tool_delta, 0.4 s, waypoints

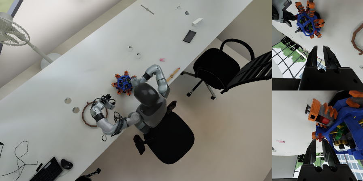R -24 1140 462, -6 88 48, -99 0 -11, 13. L -225 1035 285, 16 76 63, -64 56 -52, 15. Camera 1235, -1 95 30, 100 1 0

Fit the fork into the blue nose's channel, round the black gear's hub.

R500500497499500499502 L500500500500500500501
